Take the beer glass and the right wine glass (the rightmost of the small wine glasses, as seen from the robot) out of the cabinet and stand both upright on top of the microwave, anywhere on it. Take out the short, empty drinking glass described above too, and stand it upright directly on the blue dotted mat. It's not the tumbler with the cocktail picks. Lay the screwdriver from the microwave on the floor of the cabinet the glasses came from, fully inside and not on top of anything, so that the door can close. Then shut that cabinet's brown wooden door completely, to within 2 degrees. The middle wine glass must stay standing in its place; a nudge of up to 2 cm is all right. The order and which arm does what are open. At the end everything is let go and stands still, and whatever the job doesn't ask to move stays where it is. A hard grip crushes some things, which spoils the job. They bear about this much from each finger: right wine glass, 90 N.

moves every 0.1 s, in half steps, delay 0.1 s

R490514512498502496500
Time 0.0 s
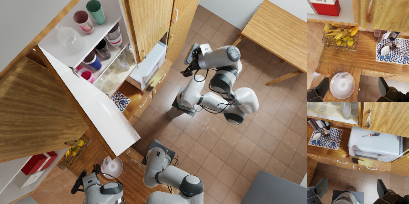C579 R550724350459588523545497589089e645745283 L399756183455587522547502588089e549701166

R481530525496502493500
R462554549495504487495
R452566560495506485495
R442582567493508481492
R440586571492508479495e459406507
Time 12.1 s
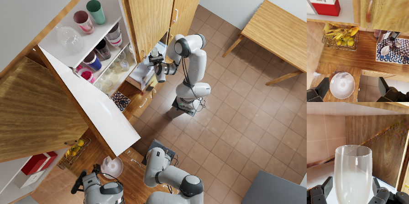C579 R503842445481521596598500519081e561715385 L399756183455587522547502588089e549701166

R509494469
R514492444
R512488431
R513488437
R510488454e507504505
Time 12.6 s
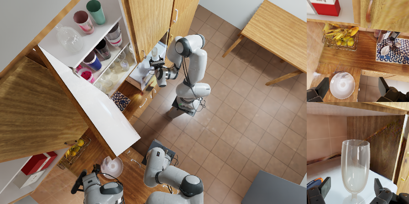C579 R506842432481521596598500519080e561716385 L399756183455587522547502588089e549701166

R506490481e514506506
R504494498
R498496505
R496496502
R499496503
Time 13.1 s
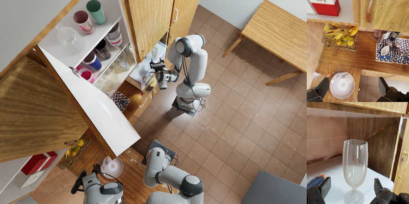C579 R507841428481521596598500519080e562716386 L399756183455587522547502588089e549701166

R499496503
R499496503
hold
hold
hold
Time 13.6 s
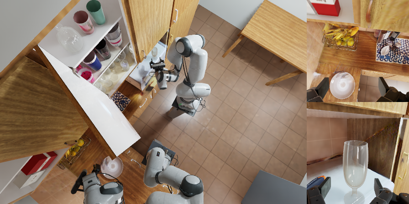C579 R507840428481520596598500519080e562716386 L399756183455587522547502588089e549701166

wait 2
R488498481499498498500
R477496463498496496500
R458490431497492495500
R449484414496490493500
R442482399496490493500e471508497
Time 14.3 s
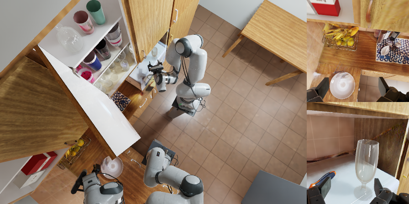C579 R500839418477522595597498524080e559716385 L399756183455587522547502588089e549701166

R439482398498490492500e471518504
R439482398495490491500
R439478398495490491500
R436466400496488493500
R437464402495486496500
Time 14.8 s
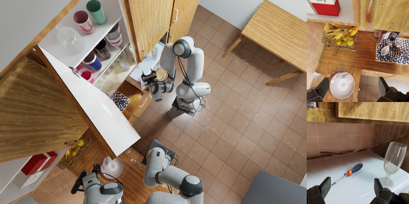C579 R483833390468528591593492535080e552718384 L399756183455587522547502588089e549701166

R437454411493486495500
R438444417493486495500
R438430426492486497500
R441422433491484500500
R442416447488482499493
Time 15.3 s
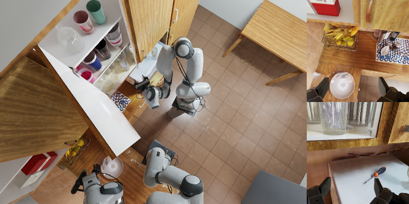C579 R465818367456533583587493549080e550714380 L399756183455587522547502588089e549701166

R442412456488482499493e568466492
R425426471487478497491e560480499
R410442476487474496500
R396468494487472496495
R392484503487470493500
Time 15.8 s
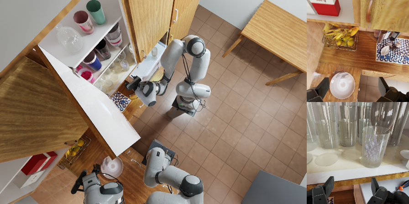C579 R444798359440542568575498566071e563711381 L399756183455587522547502588089e549701166

R395504510489472492495
R403508511491474491500e477520512
R428510505495480494500e473512505
R449506501494486496500
R480508497496494497500
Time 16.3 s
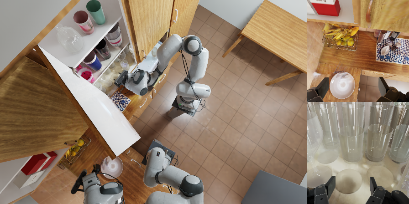C579 R421797362430550551559500581066e562717386 L399756183455587522547502588089e549701166

R493508495
R500506491
R499504494
R500504496
R500504496
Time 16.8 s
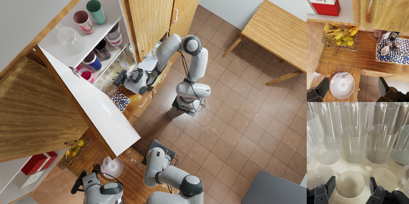C579 R419798362430551549557500582066e561718387 L399756183455587522547502588089e549701166

R499504494
R500502496
hold
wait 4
R483506511501494502500
R468512521501486502500
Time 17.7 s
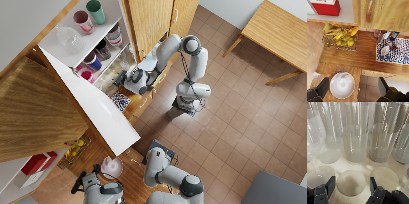C579 R419798362429551549557500582066e560718387 L399756183455587522547502588089e549701166

R452516533500484500500
R448516535499484498500
R448510531499488498500
R451508527498490496500
R456504524499492498500
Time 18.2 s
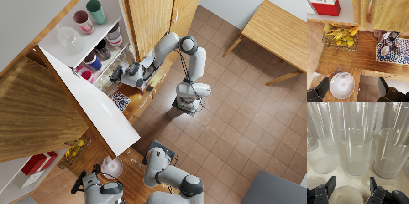C579 R408801370425552540547500588066e558724390 L399756183455587522547502588089e549701166

R460504523499494498500
R466504517e477510498
R469502514e478506496
R482502505500500500460
R495504503500500500460
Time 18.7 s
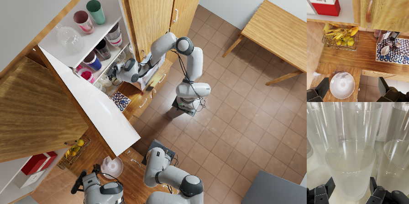C579 R398801375424553538544500590063e553727390 L399756183455587522547502588089e549701166

R503504501500500500460
R503502501500500500460
R502502499500498500460
R502502499500498500460
hold
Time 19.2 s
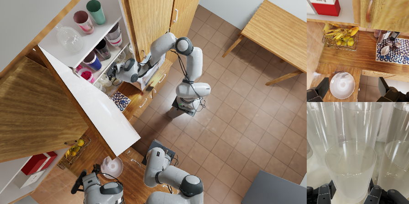C579 R399801375424553537544500590057e552727390 L399756183455587522547502588089e549701166

hold
hold
R512500494
R523496488
R535492480500502500490
R538490478500506500490
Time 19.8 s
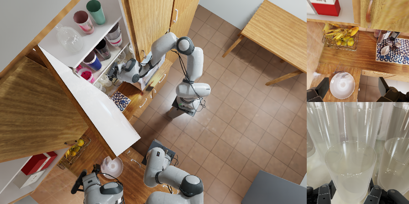C579 R402801374424553537543500590057e554726390 L399756183455587522547502588089e549701166

R542486472500508500490
R546482468501510502490
R564478458503512501490
R578476451503514501490
R596474442503514501490e546430454
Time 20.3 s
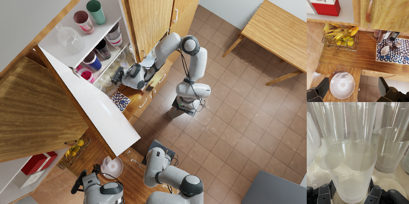C579 R417798363427553544552500586057e562717386 L399756183455587522547502588089e549701166

R604474440503516501490e552432451
R606492435503516501490
R599508430503516501490
R567558437503514501490
R536590448503512501490
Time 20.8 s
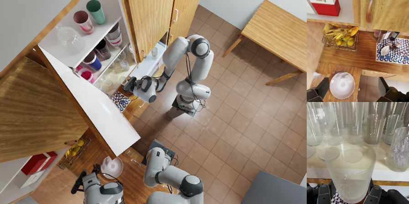C579 R441799347433552553561499579057e566707378 L399756183455587522547502588089e549701166

R502614454501510502490
R489616461501508502490e362504440
R485620470501506502490e366530452
R486618469501504502490
R489620470503506501490
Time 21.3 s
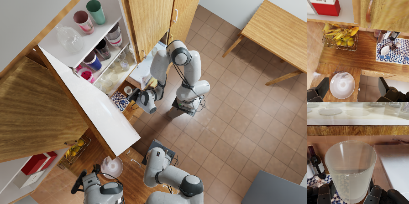C579 R444829336437552558567499574057e537710366 L399756183455587522547502588089e549701166

R488622472503506501490
R481618476
R478614480e423592472
R474612489e438590475
R472612489
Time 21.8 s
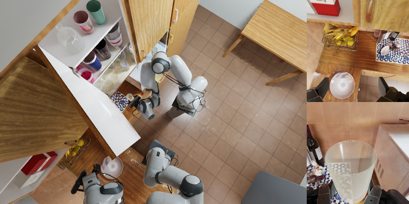C579 R442862329439552560569498572057e512735362 L399756183455587522547502588089e549701166

R468612494499496503490
R464610500499494503490
R459606507498492501490
R457604508500492500490
R454602512501490502490
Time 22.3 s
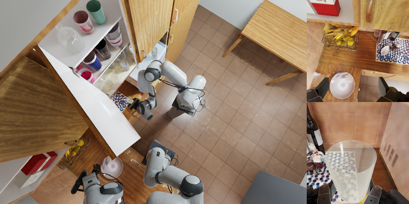C579 R436892328437553557566498575057e503759357 L399756183455587522547502588089e549701166

R452600516499490503490
R450596521499488503490
R447592524498486501490e486552451
R447592524498486501490e484550438
R441588521497486504490
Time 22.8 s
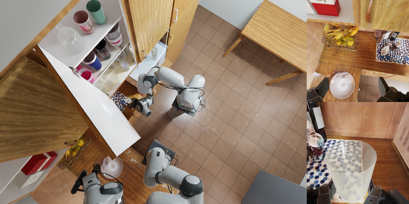C579 R427919333431554549557498582057e501779351 L399756183455587522547502588089e549701166

R448586517499488503490
R462586526498490501490e510576453
R466560517499494503490e502552443
R466536499
R481526494
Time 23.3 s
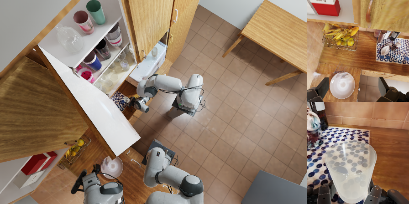C579 R418940337427553542549500587057e502794339 L399756183455587522547502588089e549701166

R492524511
R487506509e499506476
R491500500
R496500497
hold
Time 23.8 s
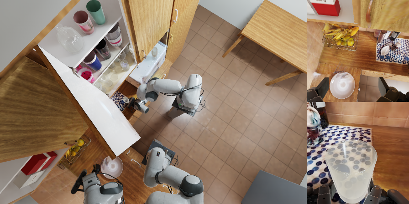C579 R417944338426552543550499587057e502799333 L399756183455587522547502588089e549701166

hold
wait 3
R497500499499500498519
R500502500500500500519
R500500500500500500519
R492494502501500502512
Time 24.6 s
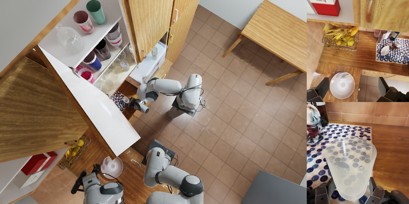C579 R418945338427553543550499587069e502798333 L399756183455587522547502588089e549701166

R501480493
R513472486
R537458477e476440492
R546452472e477434494
R542454476
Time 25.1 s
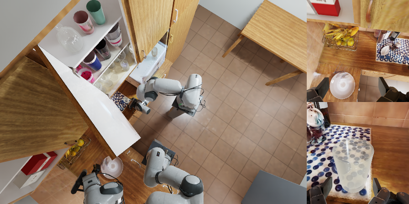C579 R425939333426553543549499587076e499792332 L399756183455587522547502588089e549701166

R532462484
R515480495
R501490497
R494496501
R495498503
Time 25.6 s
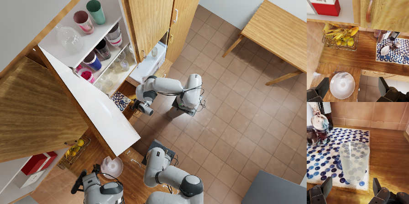C579 R429934331426552543549499587076e497785332 L399756183455587522547502588089e549701166

R496498502
R496498502
R496498500
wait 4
R509482504497506499500
R518462509497512499500
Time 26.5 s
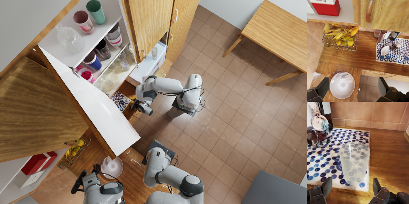C579 R429934331427552543550499586076e497783333 L399756183455587522547502588089e549701166

R532426515496520497500
R546408519494526496500e502416571
R554392522491532496500e513406592
R558388531490534494500
R557388529492532493500
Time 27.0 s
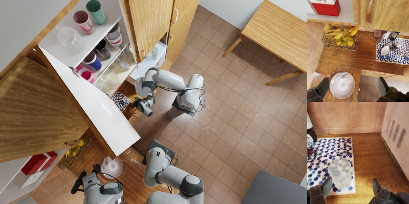C579 R440911337442559557572503570076e499763347 L399756183455587522547502588089e549701166

R556384521494532496500e534408559
R556388530494534496500e547422570
R561394550494534496500
R555398569496530497500
R551400566499526498500e567422551
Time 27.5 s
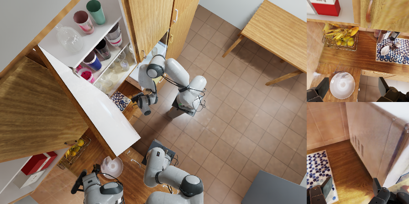C579 R453884347461564567588504547076e509742362 L399756183455587522547502588089e549701166

R547414579502524499500e570438554
R549426601505524497500
R541440612509518500500
R531444605510512502500
R528460612513510503495e555472528
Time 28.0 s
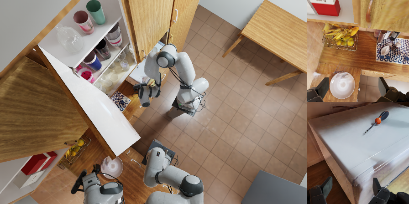C579 R465862375477559578596502527076e527725373 L399756183455587522547502588089e549701166

R527472623513508503495e555488537
R519484625514504502495
R514486621517502503500
R501492621516504505500
R495500622514504506500e526530538
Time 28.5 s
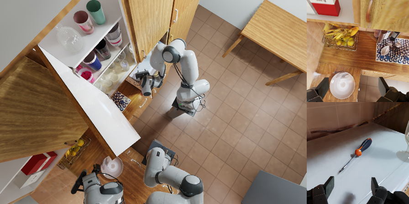C579 R470857405481548586598501521070e537722379 L399756183455587522547502588089e549701166

R482512615508506507500e525550550
R475522605506508508500
R468518570504508507500
R470514542503504505500
R486506516e508524516
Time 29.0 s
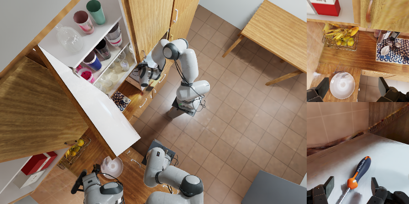C579 R466860431484541590599506515070e541731387 L399756183455587522547502588089e549701166

R498504505e514516515
hold
hold
R496496500
R498498501
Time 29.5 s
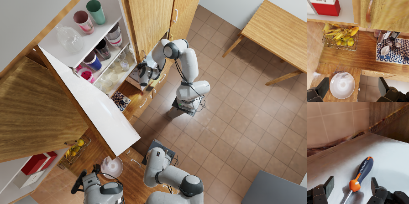C579 R465861432484541590599507514070e542734389 L399756183455587522547502588089e549701166

hold
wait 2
R506504521
R512506541
R515512555
R515514555e538520526
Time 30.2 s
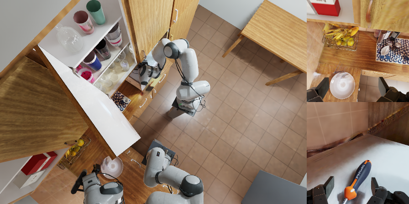C579 R467861439484540590599507514070e544735390 L399756183455587522547502588089e549701166

R508514543e535526525
R506516535
R501508515500498500460
R496500505500498500460
R497500499500498500460
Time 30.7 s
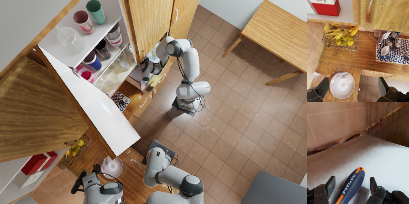C579 R469864446484541590599507515056e549738394 L399756183455587522547502588089e549701166

R500500500500500500460e513508507
R500502500500500500460e513508507
R500502500500500500464
R500502500500500500470
R500502500498500501470
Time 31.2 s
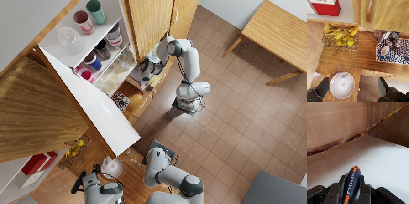C579 R469864447483540590599507515030e550738394 L399756183455587522547502588089e549701166

R500502500498500501470
R508490485
R517478471502500499490
R535464437503498496490
R543456417504496495490
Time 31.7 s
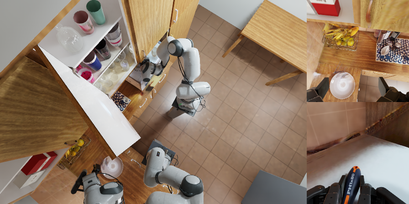C579 R472861440483541590599506516030e551735393 L399756183455587522547502588089e549701166

R549456399504494495490
R551458398506494495490e517460485
R543456395504492494490e518466486
R539450395504492494490
R523438396502490495490
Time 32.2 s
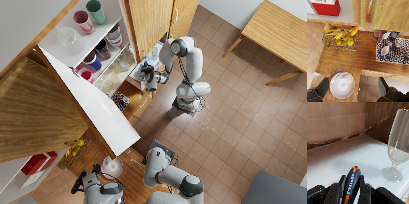C579 R483853415479540589597500523030e553725389 L399756183455587522547502588089e549701166

R511432393503490496490
R497428401499490498490e516458474
R489426407500488500490e528464479
R475420416497486499490
R467416418496486500490
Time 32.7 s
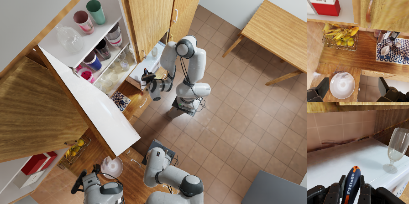C579 R482836388470542586594498534030e556713381 L399756183455587522547502588089e549701166

R450412424495486503490
R448414432495486503490
R446416438495486503490
R443416437495486503490
R436420440495484503490
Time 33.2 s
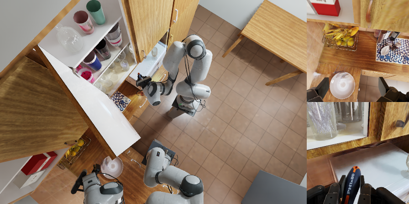C579 R468814368457545578588503547030e565705376 L399756183455587522547502588089e549701166

R431424443495480503490e519496497
R424434460496476502490e519494497
R418442472498474501490
R411458489501472502490
R410470494502470504490
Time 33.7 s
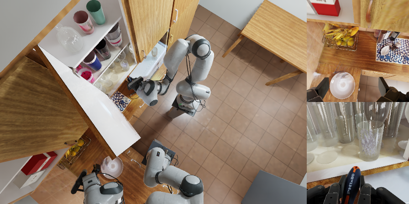C579 R448797355441547565576507564030e569706377 L399756183455587522547502588089e549701166

R411488510504468503490
R412494516505468502490
R414500526505468502490
R417504526505470502490
R420508532502474499490
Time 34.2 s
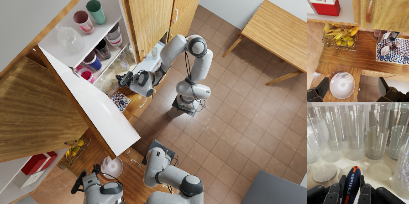C579 R425795359424544547555506583030e566711382 L399756183455587522547502588089e549701166

R418506533499478498490
R421504534497482499490
R426506535496484497490e458528510
R434508534495488496490e458522506
R437504534495492496490
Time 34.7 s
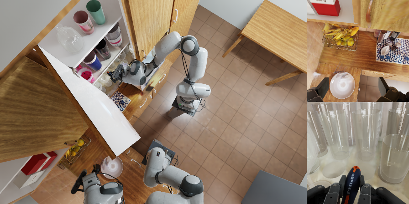C579 R406797368418547532540507592030e559719387 L399756183455587522547502588089e549701166

R453512522497496495490
R467522515
R479520508
R485514505
R493508504
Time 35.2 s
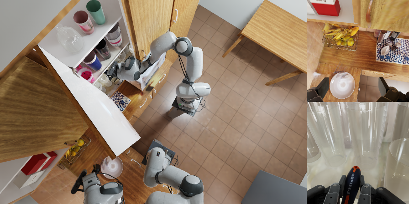C579 R397801373418549529537508592030e551724388 L399756183455587522547502588089e549701166

R498508501
R500508500
R500508500
R500508500
R500508500
R500508500
R500508500
R500504500500500500515
R500502500500500500515
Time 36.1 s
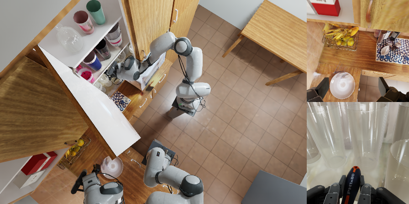C579 R396801373418549529537508592030e551725388 L399756183455587522547502588089e549701166

R500502500500500500515
R497498499500500500507
R511490490
R524486481
R548482471
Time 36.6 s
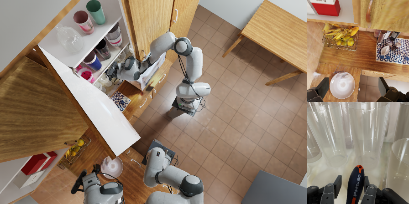C579 R397801372418549528537508593045e552724388 L399756183455587522547502588089e549701166

R561478465
R565474460
R561474462
R550480470
R542486476
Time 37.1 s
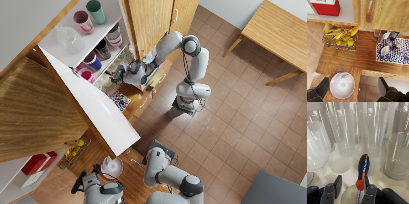C579 R412796362418549528537508593045e562715385 L399756183455587522547502588089e549701166

R521492489
R508496498
hold
hold
hold
